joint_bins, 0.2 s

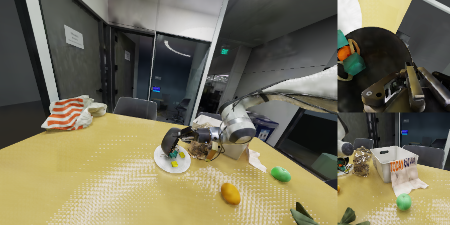R joints -21 15 45 -130 103 128 -83, 503 403 181, 15 97 -21, -41 26 87, 6. Camera 87 515 444, 94 -13 -32, -8 -98 17

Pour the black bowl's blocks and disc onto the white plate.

122 133 126 122 134 110 107 0
